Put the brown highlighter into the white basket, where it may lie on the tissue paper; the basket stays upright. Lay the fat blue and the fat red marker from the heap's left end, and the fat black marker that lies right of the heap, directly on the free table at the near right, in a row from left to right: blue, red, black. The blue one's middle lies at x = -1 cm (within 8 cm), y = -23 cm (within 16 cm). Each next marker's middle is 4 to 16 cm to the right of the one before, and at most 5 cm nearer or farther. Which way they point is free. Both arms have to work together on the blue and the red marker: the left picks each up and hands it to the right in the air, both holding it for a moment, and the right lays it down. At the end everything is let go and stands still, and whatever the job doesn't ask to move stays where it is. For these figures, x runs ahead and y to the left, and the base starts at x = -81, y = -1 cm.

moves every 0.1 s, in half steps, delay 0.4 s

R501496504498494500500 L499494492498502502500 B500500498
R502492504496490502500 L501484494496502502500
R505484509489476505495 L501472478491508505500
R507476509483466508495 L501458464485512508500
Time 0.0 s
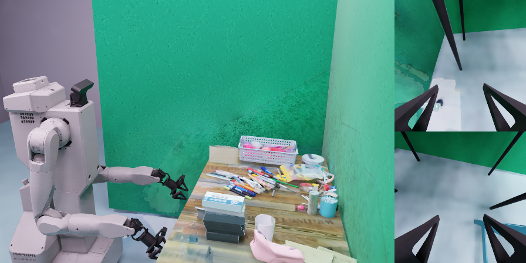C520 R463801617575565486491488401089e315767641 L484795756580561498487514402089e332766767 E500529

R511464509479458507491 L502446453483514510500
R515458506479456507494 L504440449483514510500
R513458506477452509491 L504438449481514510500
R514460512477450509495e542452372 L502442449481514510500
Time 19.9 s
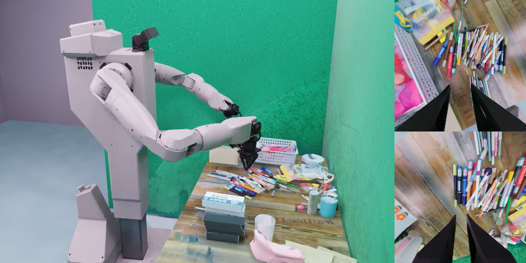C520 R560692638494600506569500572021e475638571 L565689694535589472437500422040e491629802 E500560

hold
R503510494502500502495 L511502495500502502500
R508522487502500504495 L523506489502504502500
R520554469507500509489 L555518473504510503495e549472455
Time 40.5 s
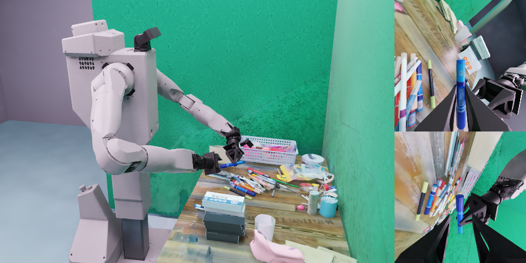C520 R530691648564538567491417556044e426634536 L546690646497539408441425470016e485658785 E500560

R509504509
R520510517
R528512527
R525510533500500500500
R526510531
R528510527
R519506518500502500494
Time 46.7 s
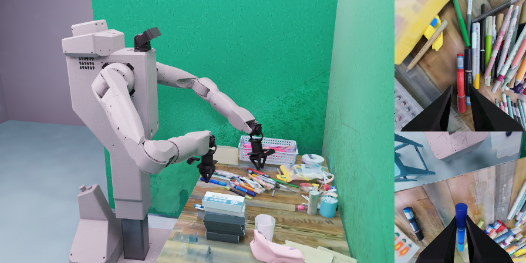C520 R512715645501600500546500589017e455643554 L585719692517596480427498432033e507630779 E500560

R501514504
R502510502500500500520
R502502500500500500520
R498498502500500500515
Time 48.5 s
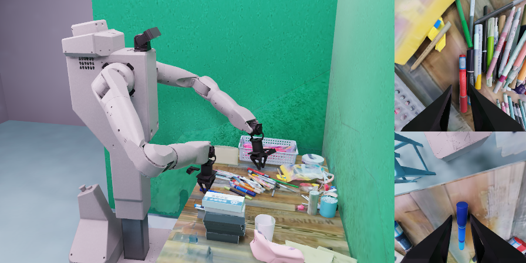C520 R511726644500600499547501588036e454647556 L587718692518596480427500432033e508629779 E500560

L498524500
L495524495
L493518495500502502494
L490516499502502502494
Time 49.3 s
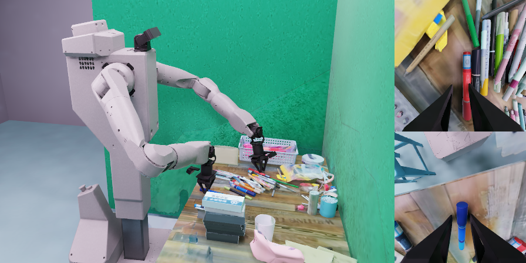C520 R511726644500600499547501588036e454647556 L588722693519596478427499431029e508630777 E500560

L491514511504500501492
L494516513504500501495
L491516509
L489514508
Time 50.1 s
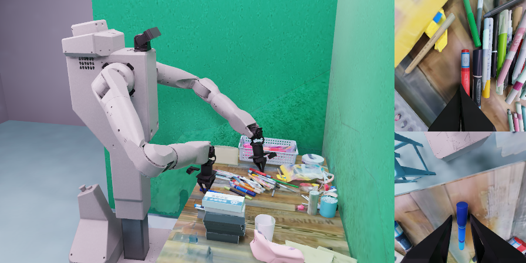C520 R511726644500600499547501588036e454647556 L588724693520596480427500431000e508631777 E500560

L500498498500500500505
L500498498500500500505
L500498498500500500505
L500492498
L498486498
L500468500
L502450498
L508448497498500498510
L517450494497498496510
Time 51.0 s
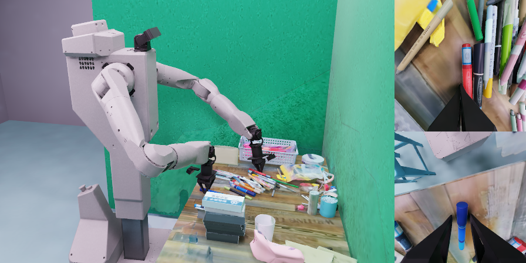C520 R511726644500600499547501588036e454647556 L587726694519596481428500431000e508632777 E500560

L519460489497498496518
L512470486498498498513
L510478487498498498518
L508484487498498498512
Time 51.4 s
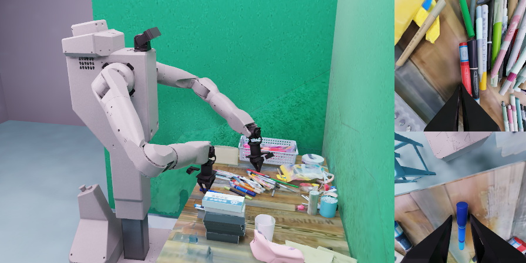C520 R511726644500600499547501588036e454647556 L585722694517597481427499431006e507630779 E500560

L507498489498500498507e509490491
L507510491e507492489
L509504495
L509490495
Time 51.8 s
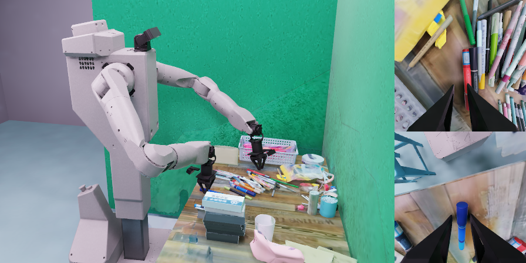C520 R511726644500600499547501588036e454647556 L586719693518596481428499430025e508629779 E500560

L509484495
L509484495
L512484496
L509484495
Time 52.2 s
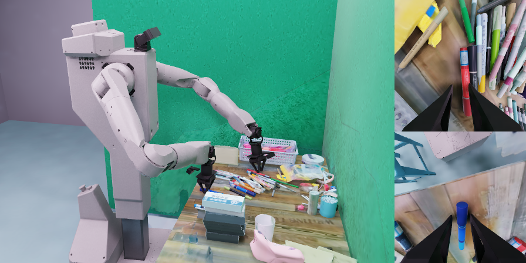C520 R511726644500600499547501588036e454647556 L585722692517597481428498430031e508630777 E500560

L507486495
L506490497
L504494499
L502496500
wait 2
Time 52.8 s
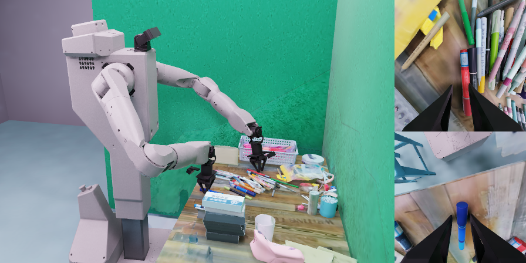C520 R511726644500600499547501588036e454647556 L586721692517596480428499430031e509629777 E500560

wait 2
L498498500502496500500
L496500499502494500500
L493504495500492500500
L487508496500492502500
L486510498
L490506501
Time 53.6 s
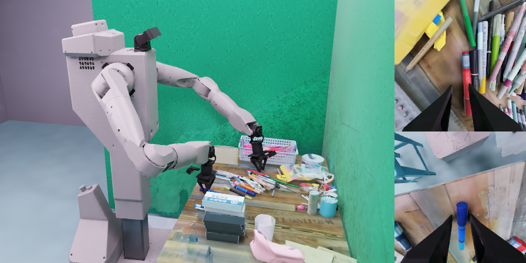C520 R511726644500600499547501588036e454647556 L588720692519596481430500429031e509629777 E500560

hold
hold
hold
L496500499
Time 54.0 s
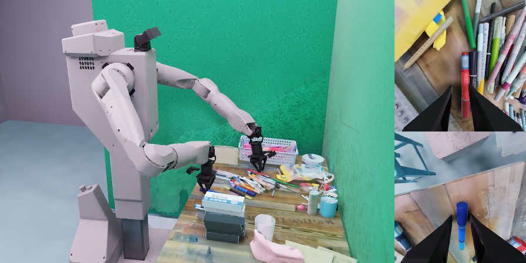C520 R511726644500600499547501588036e454647556 L587721691520596481432500426031e508631777 E500560

L494502499
L496506499
L496510499
L496514501
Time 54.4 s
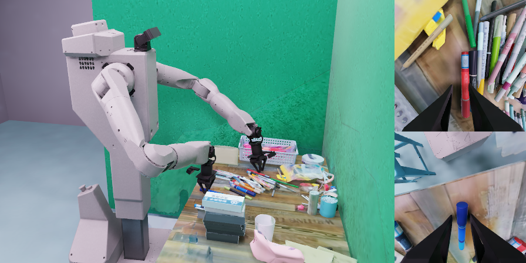C520 R511726644500600499547501588036e454647556 L586721691520596482433500426031e508631777 E500560

L498516500
L500516502e503494494
L498516502e503496494
L496510501502500500494
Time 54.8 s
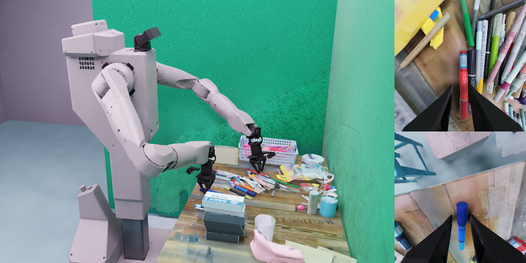C520 R511726644500600499547501588036e454647556 L585722690519596482432499426031e508632777 E500560

L494508499500500500494
L494506499500500500488
L498504500500500500488
L500502502500500500488
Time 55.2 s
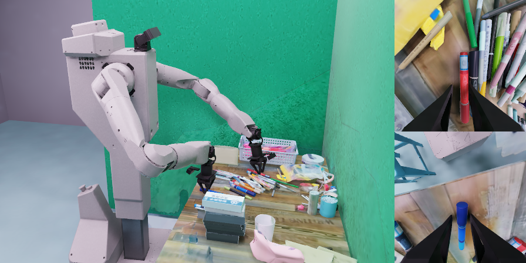C520 R511726644500600499547501588036e454647556 L586724691520596482433500426031e508632776 E500560

L500500502500500500491
L498500500500500500494
L498500500500500500495
L498500500500500500504
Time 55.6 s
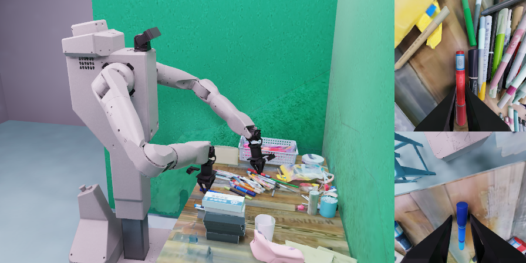C520 R511726644500600499547501588036e454647556 L586725690520596482433500426016e508632776 E500560

hold
hold
hold
R500490500 L500490500
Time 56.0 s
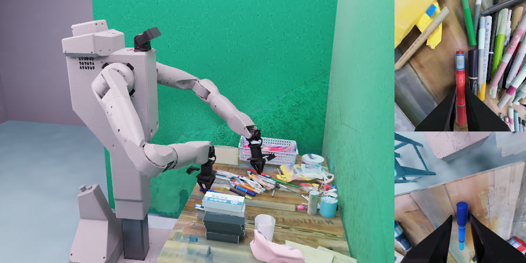C520 R511726644500600499547501588036e454647556 L586725690520596482433500426015e508632776 E500560

R500482500 L500482502
R502462500 L500458502498500498500
R502444500 L502436498496500497500
R512434498507498493500 L497422496493500495500
R520434499512498486500 L498414488489500493500
R520446497521496475500 L468426460472502504500
R522454499528494466500 L444442441457504512500
R520462495531492464500 L426454431448504515500
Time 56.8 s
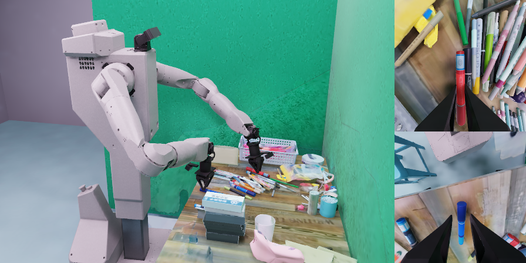C520 R510720645499600500546501589036e453645555 L583720689521596480432499427015e507631779 E500560

R515468492531494464500 L420462432450504517500e474506536
R515470494530494464505 L416468432452504518500e475512527
R515470494530494466505 L422460428452504516500
R522466495531494464500 L423454421449504515500
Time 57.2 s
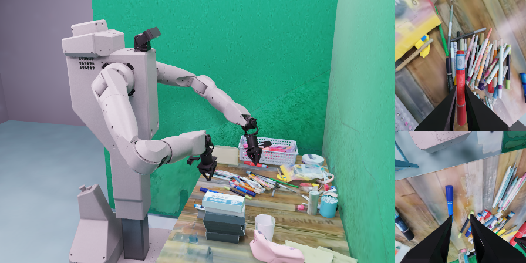C520 R517708647520596518541475588036e448640548 L577705679517589458431480430015e505629785 E500560

R522466495531494464500 L419458422449504515500
R520470495530494464500 L424464431453504514500
R520472495530494464500 L429468437458504516500
R520474495528494468500 L452476456469502510500e477540493
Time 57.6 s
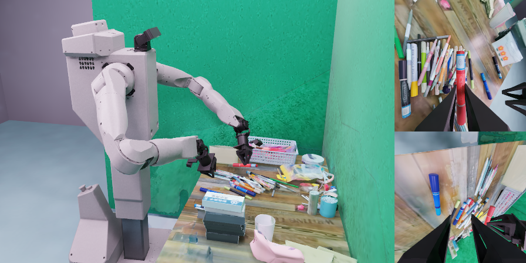C520 R522702648543581541525446580040e435636540 L560699664506570429434449445015e500633790 E500560

R520478495526496470500 L472478469481500507500e483530492
R516484496517498480500e480510503 L485486482490500503500
R509492495511498489500 L497490492
L504488497
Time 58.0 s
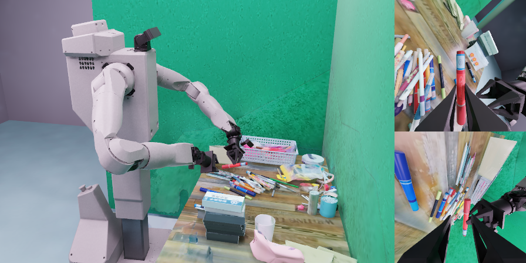C520 R526695650558555560503425566040e427634537 L546693651498545411439429465015e495640791 E500560

R496504501 L504488499
L504488499
L506488499
L504490499
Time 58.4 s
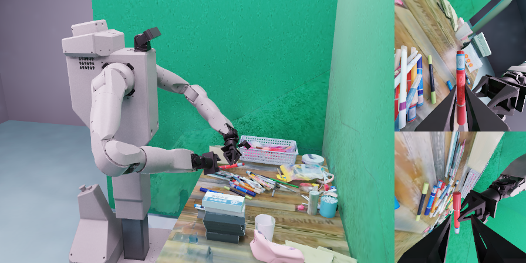C520 R529691649564538567491418556040e424636537 L543693648497539408441425470015e493644790 E500560

L502492500
L502494500
L500496500
L500496500
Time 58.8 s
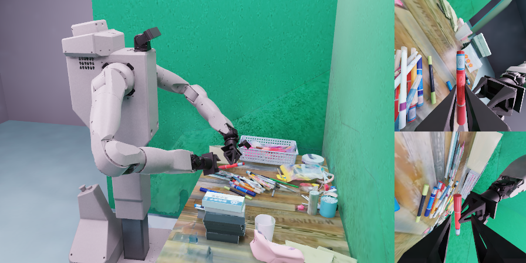C520 R529692649563538567490417556040e424636537 L543692648498539408441425470015e493644790 E500560

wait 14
R507504509
R518512518
R523516525
R522516529500502500500
R524516527
R524514527
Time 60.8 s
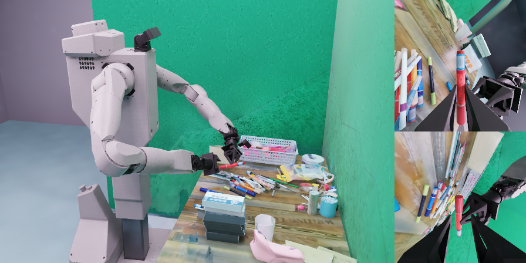C520 R530693650564538567491418556040e425637538 L543692648498539408441425470015e493644790 E500560

R516506516500500500494
R507498507500500500494
R502496500500500500488
R500496498500500500488
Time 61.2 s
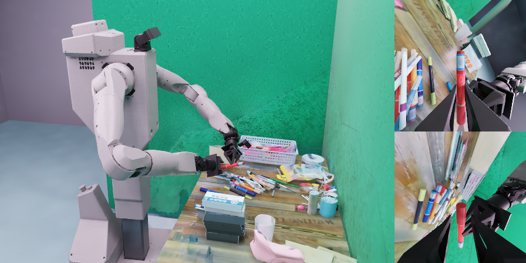C520 R534697655564539566491418556040e429642541 L543692648498539408441425470015e493644790 E500560

R500496498500500500488
R500498498500500500488
R500498500500500500488
R500496500500500500490
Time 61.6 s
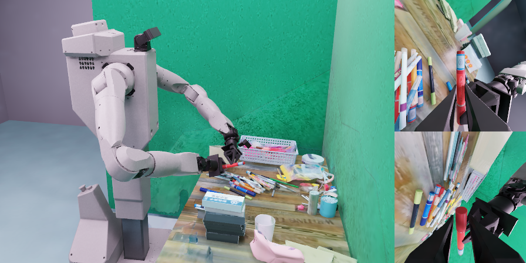C520 R536698656564539566491418556028e431644543 L543692648498539408441425470015e493644790 E500560

R500496500500500500491
R500498500500500500494
R500498500500500500504
hold
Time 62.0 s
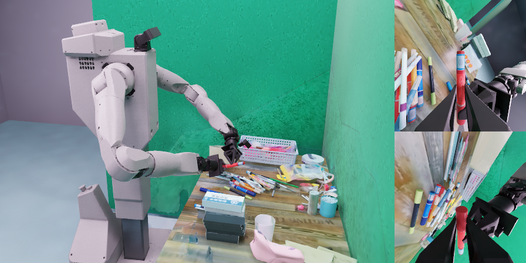C520 R536698656564539566491418556017e431644543 L543692648498539408441425470015e493644790 E500560

hold
hold
hold
hold
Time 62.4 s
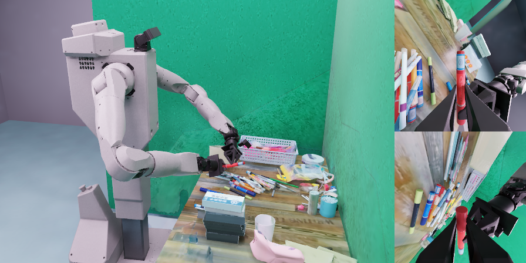C520 R536698656564539566491418556017e431644543 L543691648498539408441425470015e493644790 E500560

L500498500500500500519
L500496500500500500519
L500498500500500500513
hold
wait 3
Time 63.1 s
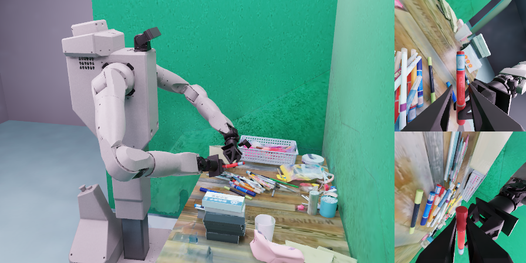C520 R536698656564539566491418556017e431644543 L543691648498539408441425470032e493643790 E500560

L501494508
L500490516
L501480536
L506474558
R495500495497502504500 L508470574
R490502489491502509500 L508470578
R477504477483504520500 L503472572
R467506466476504529500 L503474568e468480547
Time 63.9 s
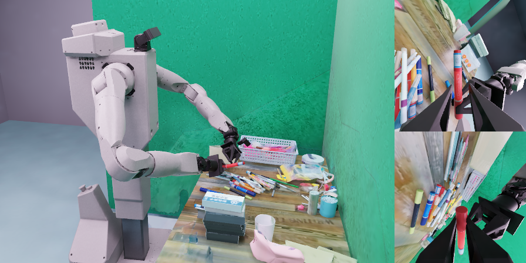C520 R536698656564539566491418556017e431643543 L543689651497538407440425471033e492642793 E500560

R460506457470506534500 L503480550e474488534
R457506453467506537500 L499488534
R454506456467506539500 L492504517
R456506457467506539500 L490504503
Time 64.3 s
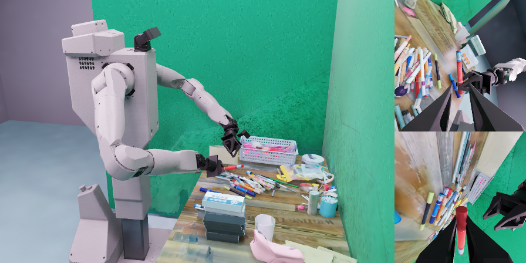C520 R532701653560552561502423564017e431641542 L544683665498538408440425471033e488636803 E500560

R458506457467506537500 L494502499
R456506459467506537500 L494502499
R457508461467506539500 L496502499
R459508465469506538500 L496502501
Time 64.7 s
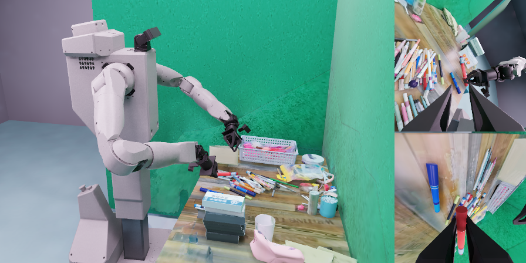C520 R522704643544580542525445580017e431636539 L546680671499538407440426470033e484634807 E500560

R466514472469506538500
R470522472467506537500e542524531
R482534484483504520500e519524522
R488544498499502506500
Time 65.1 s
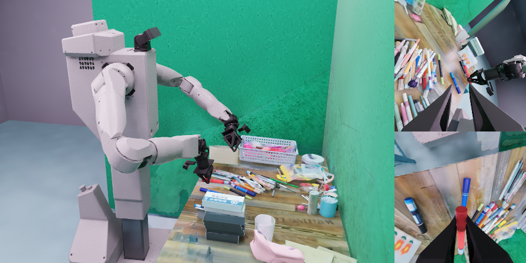C520 R512707633519597517541476588017e436635540 L545680671499538407440426470033e484634807 E500560

R487562494
R489570489
R496550499
R497528506
